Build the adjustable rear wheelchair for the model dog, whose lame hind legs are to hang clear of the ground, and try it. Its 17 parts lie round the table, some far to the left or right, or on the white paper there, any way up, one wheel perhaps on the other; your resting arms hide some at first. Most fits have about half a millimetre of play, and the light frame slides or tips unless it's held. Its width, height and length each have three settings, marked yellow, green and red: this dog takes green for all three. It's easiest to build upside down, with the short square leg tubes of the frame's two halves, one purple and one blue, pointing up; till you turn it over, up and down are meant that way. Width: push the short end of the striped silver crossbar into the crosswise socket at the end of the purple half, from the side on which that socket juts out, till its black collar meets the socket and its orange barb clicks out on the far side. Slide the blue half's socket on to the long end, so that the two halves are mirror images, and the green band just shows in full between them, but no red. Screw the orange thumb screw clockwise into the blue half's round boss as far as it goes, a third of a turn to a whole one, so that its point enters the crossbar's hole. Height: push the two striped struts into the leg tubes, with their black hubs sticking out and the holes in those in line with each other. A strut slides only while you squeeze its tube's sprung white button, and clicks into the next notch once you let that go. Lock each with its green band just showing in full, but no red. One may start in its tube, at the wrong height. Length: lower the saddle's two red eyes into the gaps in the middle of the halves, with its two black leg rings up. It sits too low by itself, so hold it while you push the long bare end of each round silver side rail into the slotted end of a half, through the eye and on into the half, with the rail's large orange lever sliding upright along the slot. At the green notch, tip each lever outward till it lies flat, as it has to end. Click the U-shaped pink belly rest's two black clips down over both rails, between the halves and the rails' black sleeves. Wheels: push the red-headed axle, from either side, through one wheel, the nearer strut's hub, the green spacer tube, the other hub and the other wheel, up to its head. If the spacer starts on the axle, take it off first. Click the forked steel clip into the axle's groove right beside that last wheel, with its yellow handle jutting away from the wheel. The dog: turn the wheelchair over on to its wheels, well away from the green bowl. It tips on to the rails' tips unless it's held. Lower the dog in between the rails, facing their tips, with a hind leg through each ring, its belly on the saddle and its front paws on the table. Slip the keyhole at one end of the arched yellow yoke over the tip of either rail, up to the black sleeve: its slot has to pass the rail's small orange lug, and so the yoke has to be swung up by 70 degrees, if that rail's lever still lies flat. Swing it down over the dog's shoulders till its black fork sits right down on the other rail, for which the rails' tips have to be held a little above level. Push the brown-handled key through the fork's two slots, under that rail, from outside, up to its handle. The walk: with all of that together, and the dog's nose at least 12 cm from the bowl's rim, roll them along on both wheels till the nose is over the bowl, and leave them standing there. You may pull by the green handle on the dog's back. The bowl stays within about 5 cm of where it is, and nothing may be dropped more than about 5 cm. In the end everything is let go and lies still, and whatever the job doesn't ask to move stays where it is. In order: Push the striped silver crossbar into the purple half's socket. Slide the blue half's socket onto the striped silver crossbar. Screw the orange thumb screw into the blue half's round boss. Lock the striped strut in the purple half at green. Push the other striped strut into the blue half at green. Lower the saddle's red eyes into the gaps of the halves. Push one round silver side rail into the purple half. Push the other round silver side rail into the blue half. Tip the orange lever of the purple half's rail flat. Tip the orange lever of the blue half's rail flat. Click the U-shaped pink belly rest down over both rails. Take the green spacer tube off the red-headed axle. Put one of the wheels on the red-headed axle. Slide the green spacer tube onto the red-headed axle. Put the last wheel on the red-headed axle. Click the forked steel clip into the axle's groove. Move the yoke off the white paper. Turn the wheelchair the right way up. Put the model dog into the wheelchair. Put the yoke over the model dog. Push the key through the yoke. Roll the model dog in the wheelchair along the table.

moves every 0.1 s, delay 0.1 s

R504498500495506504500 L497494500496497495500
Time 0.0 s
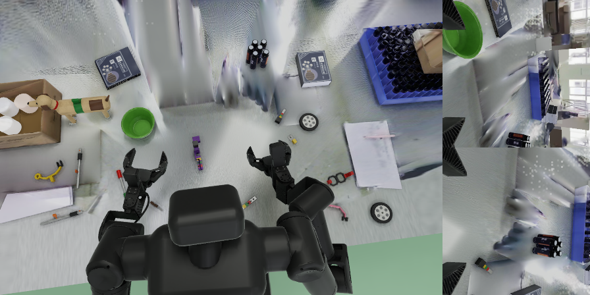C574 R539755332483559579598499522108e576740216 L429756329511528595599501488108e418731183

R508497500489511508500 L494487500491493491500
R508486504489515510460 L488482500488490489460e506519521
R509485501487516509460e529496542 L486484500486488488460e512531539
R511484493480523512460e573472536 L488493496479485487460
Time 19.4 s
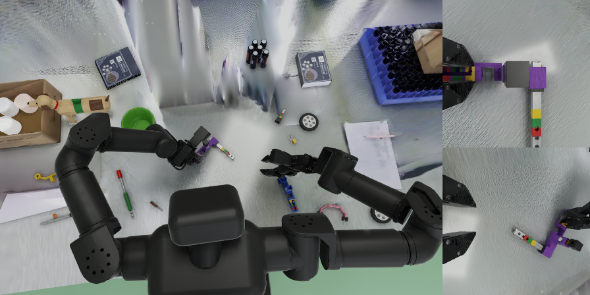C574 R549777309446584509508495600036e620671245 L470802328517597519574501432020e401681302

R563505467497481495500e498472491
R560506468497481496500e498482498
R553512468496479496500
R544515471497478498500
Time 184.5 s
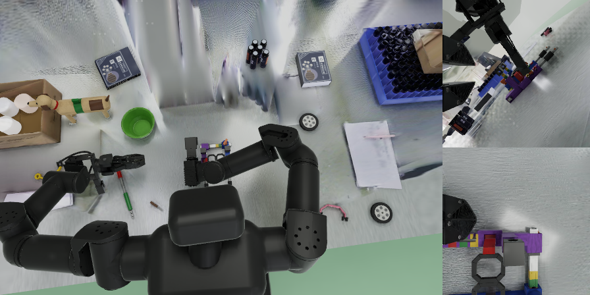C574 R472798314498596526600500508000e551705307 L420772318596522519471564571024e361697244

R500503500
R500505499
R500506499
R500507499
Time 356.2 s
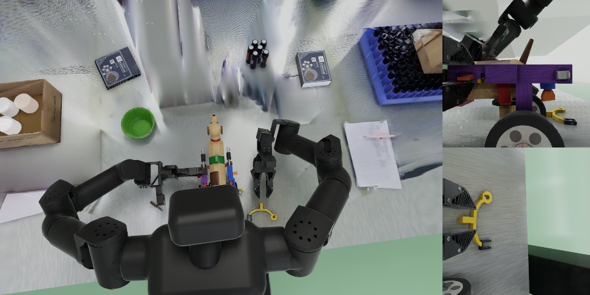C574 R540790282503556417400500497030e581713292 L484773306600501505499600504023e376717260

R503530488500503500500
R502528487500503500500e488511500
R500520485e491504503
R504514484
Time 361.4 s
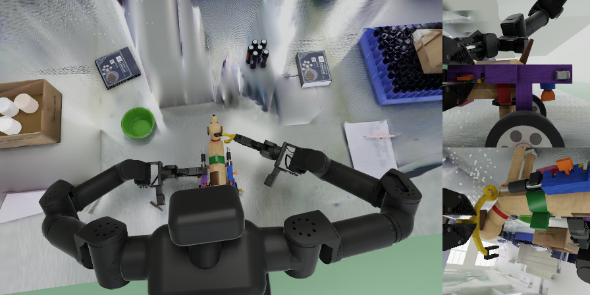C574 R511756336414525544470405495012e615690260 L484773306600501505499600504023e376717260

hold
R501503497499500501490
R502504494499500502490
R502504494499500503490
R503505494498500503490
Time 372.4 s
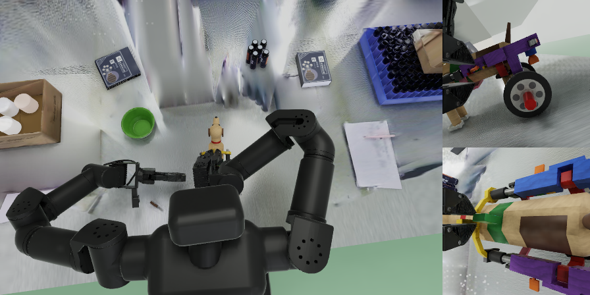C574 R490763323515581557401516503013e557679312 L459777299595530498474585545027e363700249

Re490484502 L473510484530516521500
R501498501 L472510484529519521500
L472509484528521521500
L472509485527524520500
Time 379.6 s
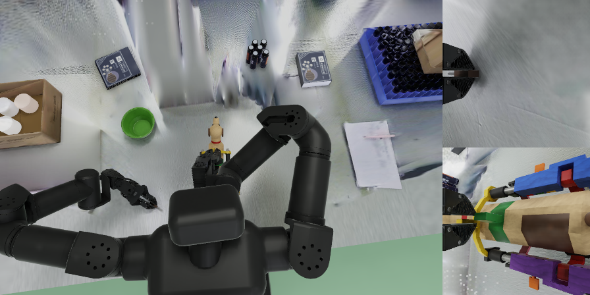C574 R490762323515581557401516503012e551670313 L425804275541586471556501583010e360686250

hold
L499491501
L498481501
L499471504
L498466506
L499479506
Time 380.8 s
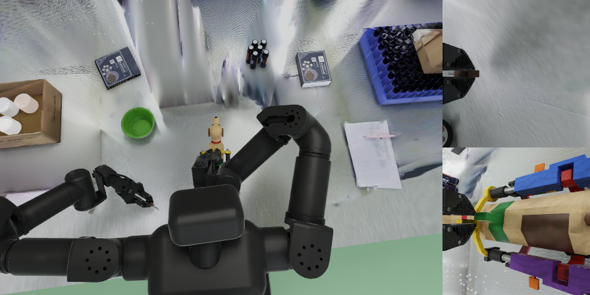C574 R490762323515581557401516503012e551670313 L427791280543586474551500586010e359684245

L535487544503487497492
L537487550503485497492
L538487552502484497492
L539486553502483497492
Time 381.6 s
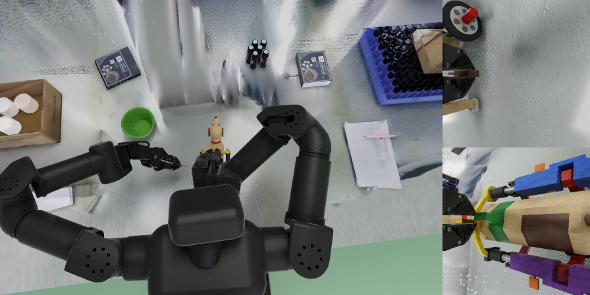C574 R490762323515581557401516503012e551670313 L457780321559580502505494600010e366683268

L517496523500492497492
L505500506
L499502500
hold
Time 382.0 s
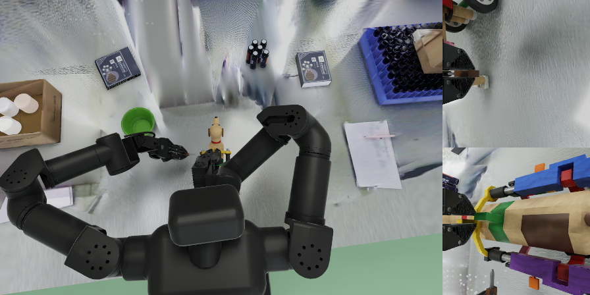C574 R490762323515581557401516503012e551670313 L460779325560580505501494600010e368685272

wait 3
L503502500
L506502500499499499492
L508502500
L507502500499499499492
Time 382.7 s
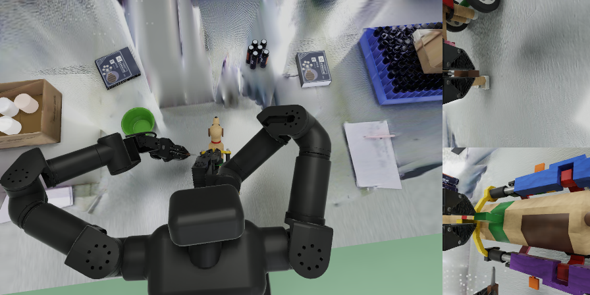C574 R490762323515581557401516503012e551670313 L462780325561579505500495600010e369685273

L506502500
L503501500
hold
hold
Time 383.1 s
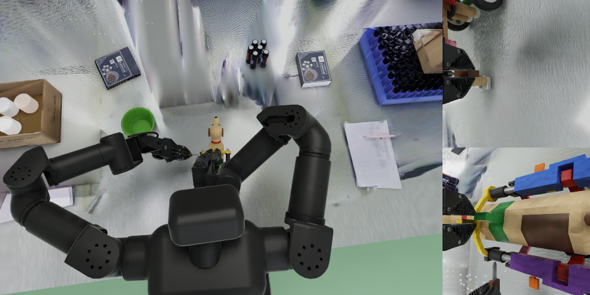C574 R490762323515581557401516503012e551670313 L463780325561579504499495600010e370685274

hold
hold
L501499499
hold
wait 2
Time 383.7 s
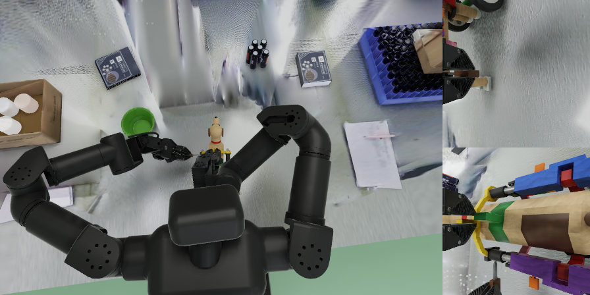C574 R490762323515581557401516503012e551670313 L464780324561579504499496600010e370685274

hold
L500498501
L500498502
L500498502
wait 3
L502500500
L505500500
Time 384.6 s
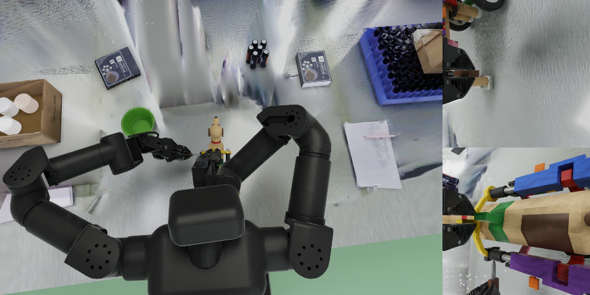C574 R490762323515581557401516503012e551670313 L464780325561579504499495600010e370685274

L507499500
L507499500
L507499500
L508499500
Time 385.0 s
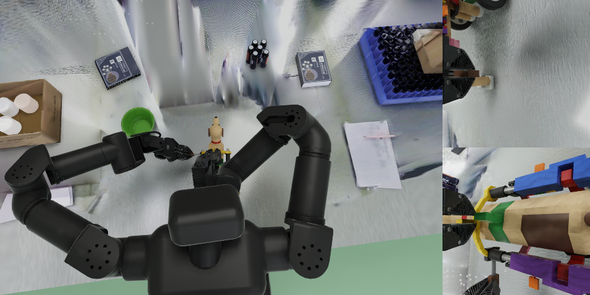C574 R490762323515581557401516503012e551670313 L466780325561579504499495600010e371685275

L506499499
L503499500
L502499500
L502499499
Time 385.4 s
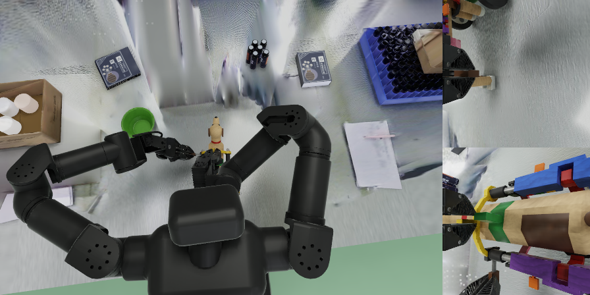C574 R490762323515581557401516503012e551670313 L467780325561579505499495600010e371685276

L502499499
L502499500
L502499500
L502499500
L502499500
L502499499
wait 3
L505499499
L509499500500500499492
L507499500
L506499500
L507499500499500499492
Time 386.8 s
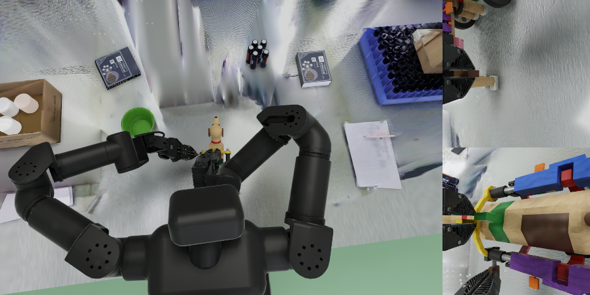C574 R490762323515581557401516503012e551670313 L470779325562579504499495600010e372686277

L507499500
L507499500
L508499499500501499492
L508499499
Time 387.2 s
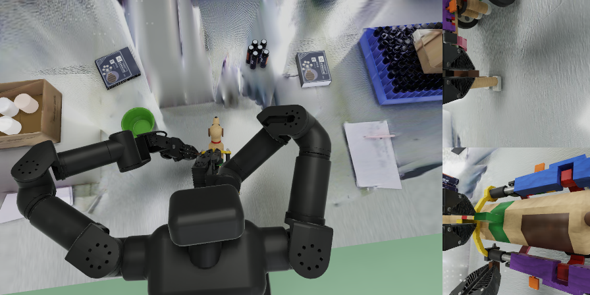C574 R490762323515581557401516503012e551670313 L472779325562578504499496600010e373686279

L505499499
L503499499
L502499499
L502499499
L502499500
L502499500
L502499499
L502499499
L502499499
L502499499
L502499499
L502499499
L502499500
R502500500500500502490 L501498500499499501492
R503501500499499503490 L501498500499499503492
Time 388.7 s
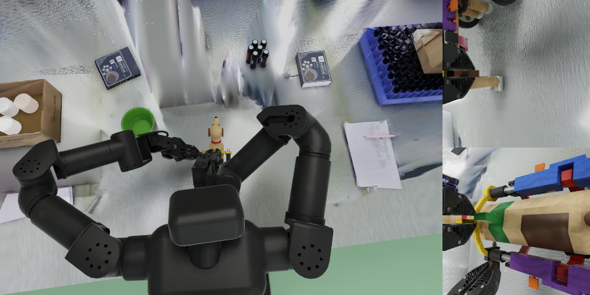C574 R490762323514581557401515503012e553670313 L473779325562578503498497600010e374686280

R504501501498498505490 L501496500500499504492
R504500502498498505490 L500495500499498505492
R505500502499498505490e519494496 L500495500499498505492
R505500502499498505490 L500495500499498506492
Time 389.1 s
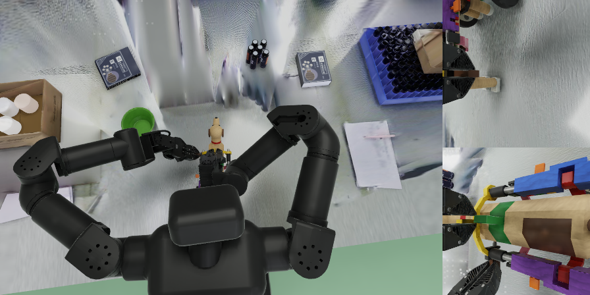C574 R491763324505583555400507499012e560669311 L473778324556583504495499600010e376684282

R504500502498498505490 L500495500498498505492
R503500502498498504490 L499496500499498504492
R502500501499499502514 L499498500500499502514
R502500501500500500512 L500499500500500501512
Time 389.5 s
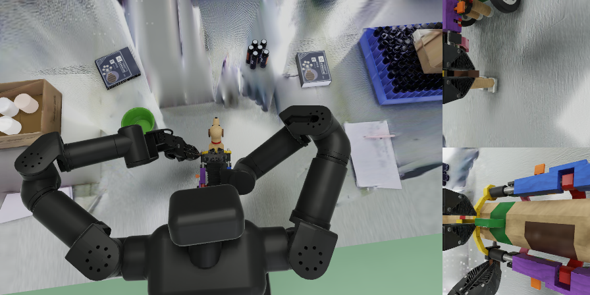C574 R491763324499585553400501496016e565668310 L473777324552585503493500600014e377683284

R502500500500500499510 L500499501500500501510
R503500500 L495502503
R503501500 L494502503
R503501500 L494502503
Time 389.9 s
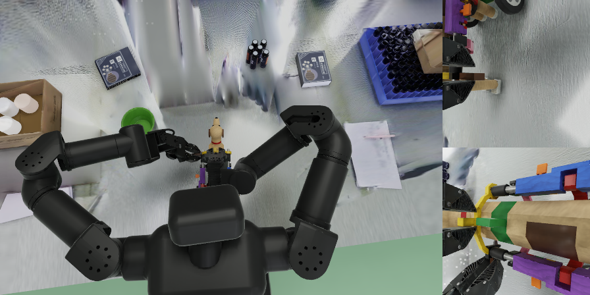C574 R491763324499585553400501495023e565668310 L474776323552585503494501600021e378682285

R503501500 L494502503
R503501500 L494503502
R503501500 L494503502
R503492495 L490494502
R502483489 L485485501
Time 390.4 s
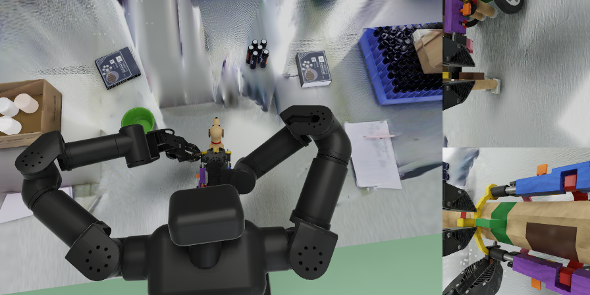C574 R492761323500585553400503496023e565667310 L472775323552585503494501600021e376680283

R500474485 L481476502
R500470483 L479471501
R499480490 L485482503
R499492497 L493495503
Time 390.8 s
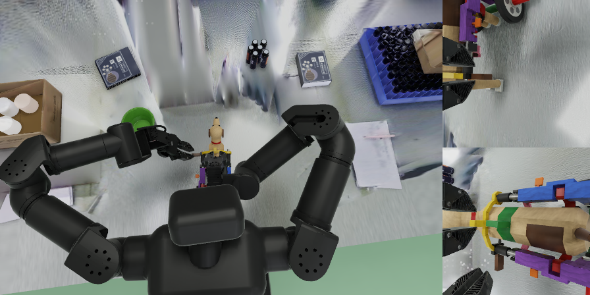C574 R491753317500585553400503495023e566664309 L467766323552585503493500600021e373677279

R502499500 L496501501
L496502501
L496502501
L496502501
L496502501
L496502501
L497501501
L497501501
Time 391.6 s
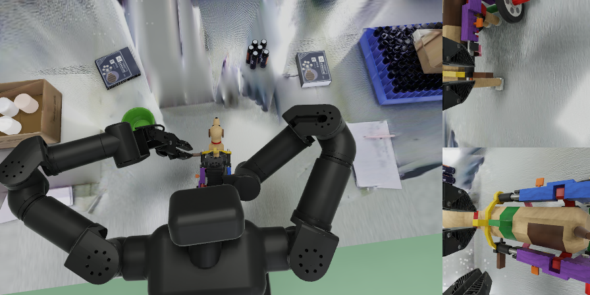C574 R492752317500585553400502496023e567663309 L467766323551586503493500600021e373677279

L498501501
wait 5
R514498501502499506500 L505491501497494502500
R527497502504497512500 L510483501494488504500
R541499505506495518500 L516478502492482507500
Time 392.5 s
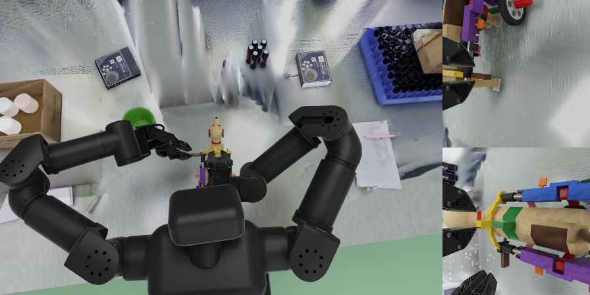C574 R496751318490582557401493493023e580664300 L468764323548588503483506598021e376675282

R546500510508493523500 L515480500489477509500
R558508510509491526500e619546344 L519483498490477509500
R540508506505496516500e571543383 L513490500494484506500
R543509508507493521500e535593332 L513492496493483507500
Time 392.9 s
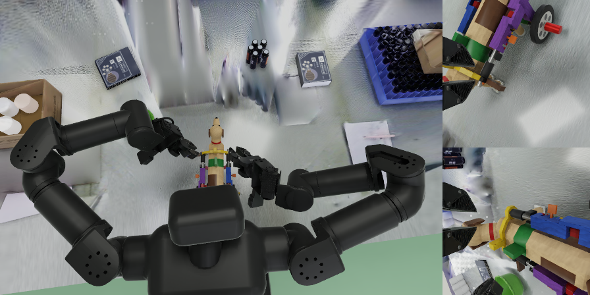C574 R511752321459567562409466477023e612674264 L474758321537593503453516587021e385671292

R530505507505495515500 L509494496494485506500
R549517508506493519500e492554390 L517493494493481507500
R552523508507489522500 L523492489491470511500
R547527501504491515500e493507469 L516496493495482508500e518496511
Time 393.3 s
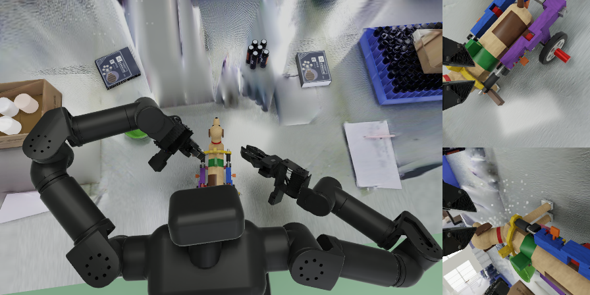C574 R522754324434547559426447459023e618693229 L481754318525597502424518563021e393668297

R551529501505489519500e499504498 L513499494496482508500e515501508
R553527505507486526500 L522499490493470510500
R552529507508485526500 L523503487494470510500
R548527509509485525500 L517507491497474510500
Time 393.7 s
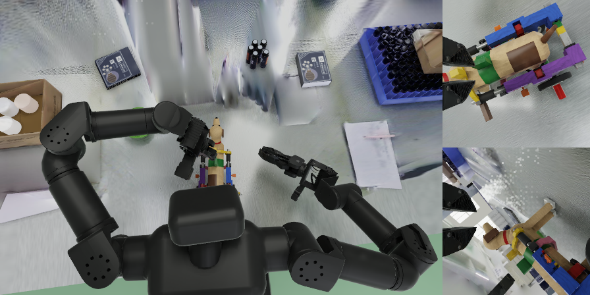C574 R541763323413517546456432442023e612704228 L488754315511599501405510529021e402667302

R533522509508487524500e441600516 L512510494498477509500
R522517509507488522500e440581535 L510512494498479507500
R510506510504495513500 L505508496498489504500e509511504
R504497513502502504500 L502503495e502508502
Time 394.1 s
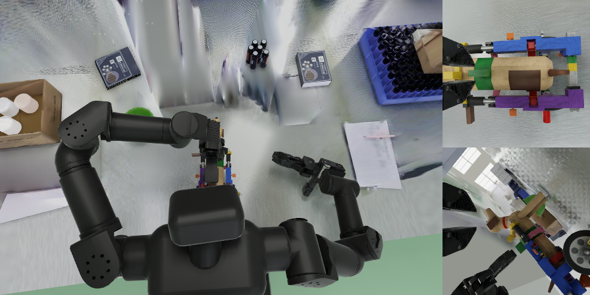C574 R550772323405490531485429431023e597730234 L492757314500600501400500502021e409668304

R502497503 L501501498
R501500500
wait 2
L500511499
L500522500
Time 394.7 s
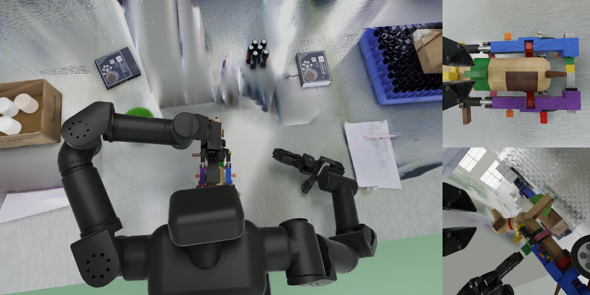C574 R551771324406489531485430430023e596731236 L492759314501600501400501502021e410670305

L500525498
L500521498
L500513499
L500507499
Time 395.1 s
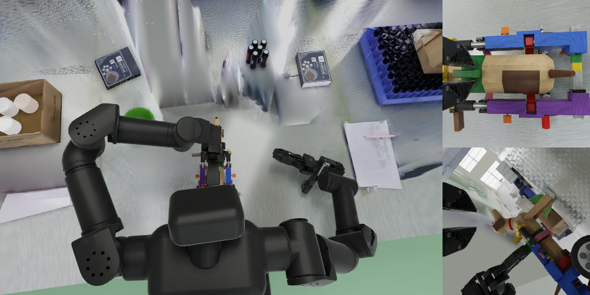C574 R551771324406489532485430430023e596731236 L492767314501600500400501502021e411674305

L501503499500499501479
L501502499500499501479e500506500
L500501499500500500487e499506500
L500501499500500499491
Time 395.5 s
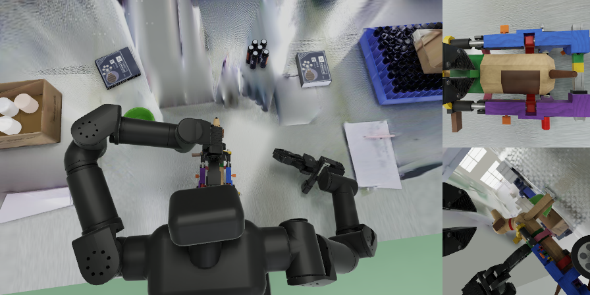C574 R551771324406489532485430430023e596731236 L492767314500600500400500501010e411675306

L500501499500500500491
L501501499500500500491
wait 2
L501500504
L502500509501501500491
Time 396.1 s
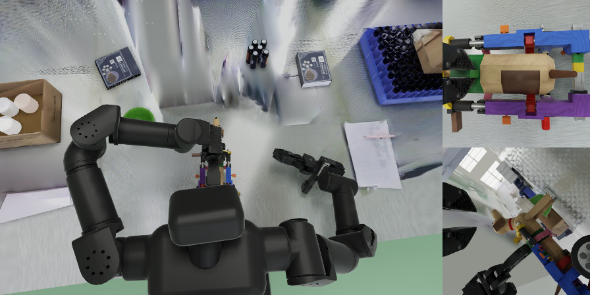C574 R551771324406489532485430430023e596731236 L492767315500600500400500502010e411676306

L502500516
L502500521501502500491
L501500524
L500500525
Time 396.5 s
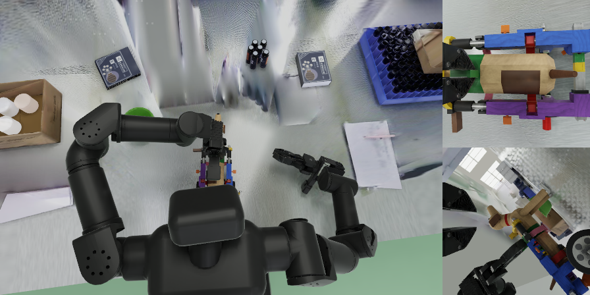C574 R551771324406489532485430430023e596731236 L493767321500600501400500504010e413676306

L499500525e503507501
L498499525501498500491e503509501
L498500522500496500491
L497500522500496500491
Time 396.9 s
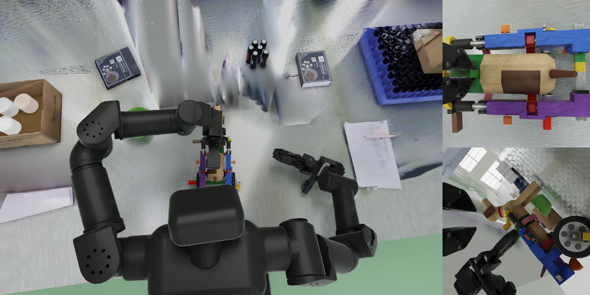C574 R551771324406489532485430430023e596731236 L492767331500600501400500502010e414677306

L496500521500496500491
L494500521500494500491
L492499520500493500491
L490499519500492500491e496508499
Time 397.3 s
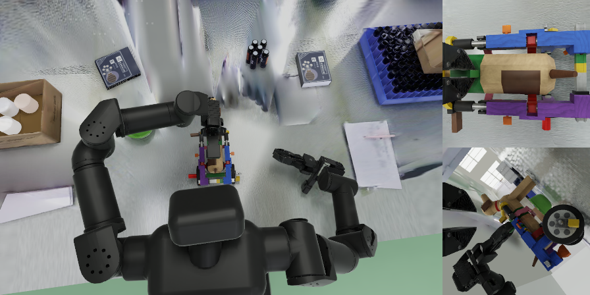C574 R551771324406489532485430430023e596731236 L489767339500600501400500494010e415679307

L488500518500491500491e493509498
L487500517500490499491
L484499515500488500491
L482499514500487500491
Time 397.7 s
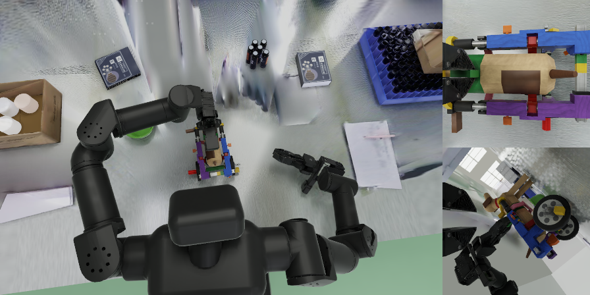C574 R551771324406489532485430430023e596731236 L484767346500600501402500480010e412680306

L482500512500487500491
L482499509500486500491
L482499506500486500491
L481499505500487500491
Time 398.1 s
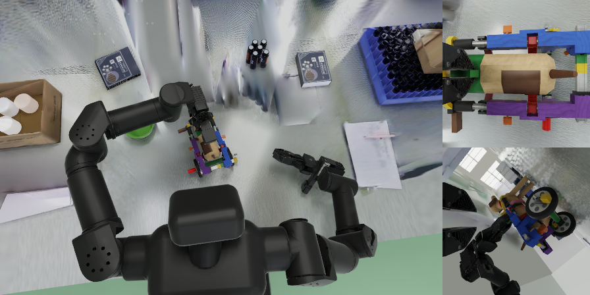C574 R551771324406489532485430430023e596731236 L475767350499600501409500458010e406681304

L482499504500487500491
L482499503500486500491
L482499500500486500491
L482499499500486500491e485506493
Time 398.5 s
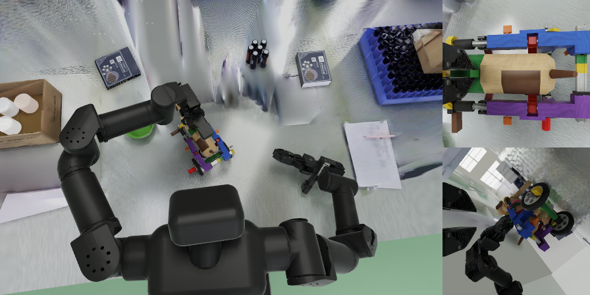C574 R551771324406489532485430430023e596731236 L468767351499600501418500443010e401681302

L482499498499486500491e486507492
L483500498499486500491
L483499497500486500491
L483499496500487500491
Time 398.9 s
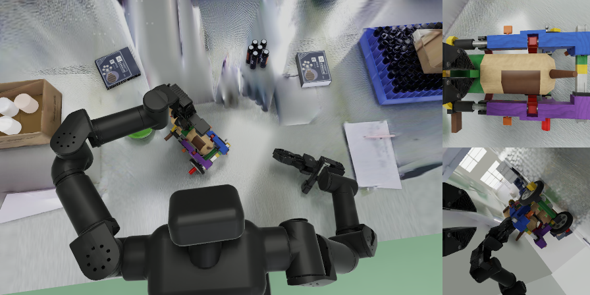C574 R551771324406489532485430430023e596731236 L461767351498600501432499427010e396683299

L482499495500487500491
L483499495500487499491
L490499496500492499491
L492499497500494500491
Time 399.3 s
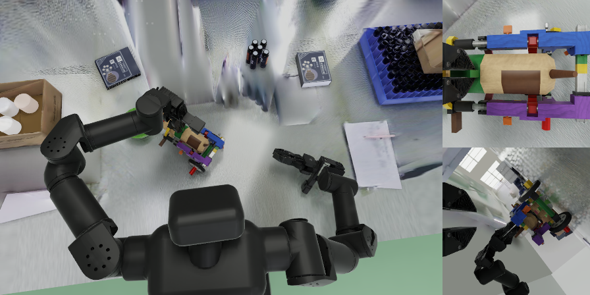C574 R551771324406489532485430430023e596731236 L454767349499600500445499417010e391683296

L492499497500493500491
L491499497500493499491
L493500498500494499491
L495500499500496500491
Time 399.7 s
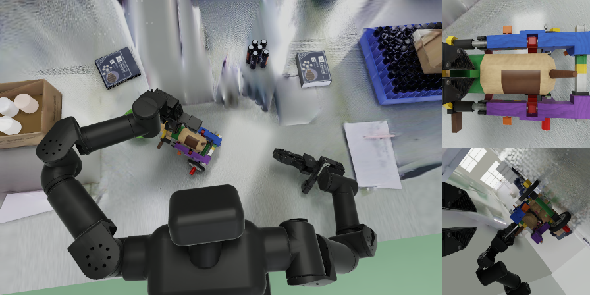C574 R551771324406489532485430430023e596731236 L451767348499600500454500411010e389684294

L495500498500497500491
L494500497499496499491
L493500498499495499491
L495501498500496500491
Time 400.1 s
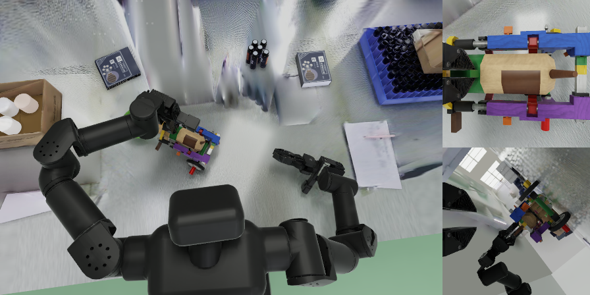C574 R551771324406489532485430430023e596731236 L449767348500600500458500409010e388684293

L498501499
hold
hold
hold
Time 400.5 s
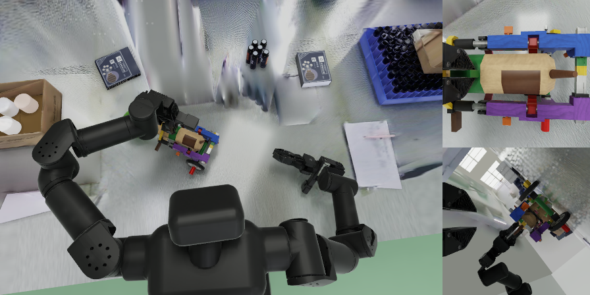C574 R551771324406489532485430430023e596731236 L448767347499600500459500409010e387684293

hold
L500501499499500500514
L500501499499500500512
L500500499500500500509
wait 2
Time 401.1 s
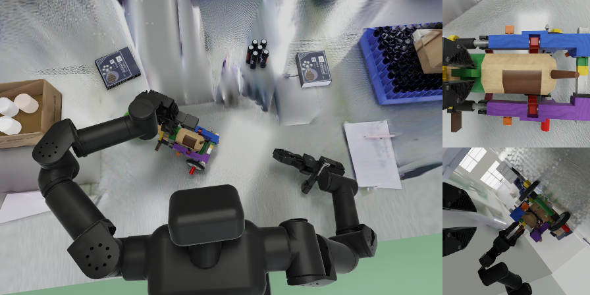C574 R551771324406489532485430430023e596731236 L448767347499600500459499409020e387684293

hold
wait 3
L500491501
L500482501
L501473501
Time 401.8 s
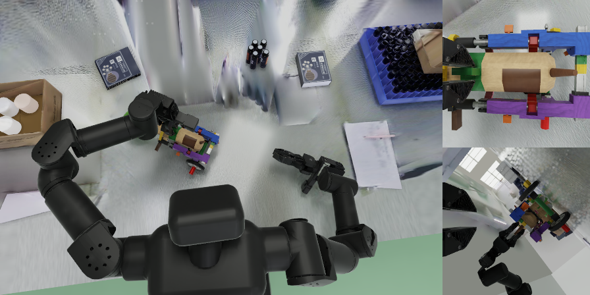C574 R551771324406489532485430430023e596731236 L448765347499600499459499409020e387682293

L501469501
L501466502
L501464502
L501477502
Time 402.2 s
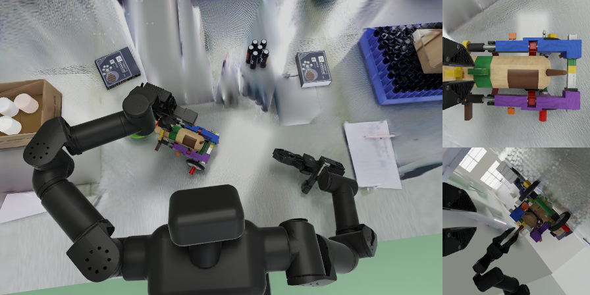C574 R551771324406489532485430430023e596731236 L448752347499600499459499409020e386678292

L500491502
hold
hold
hold
